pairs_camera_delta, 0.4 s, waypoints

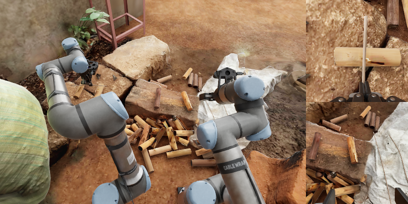R 275 -16 824, -3 9 100, 100 -1 3, 88. L -401 -113 1139, 5 58 81, -9 81 -58, 4. Camera 1100, 3 -57 -82

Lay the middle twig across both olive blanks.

L: position x=-10 y=+1 z=-1 rotation rx=+0.2 ry=+1.9 rz=+1.8 grip=-4
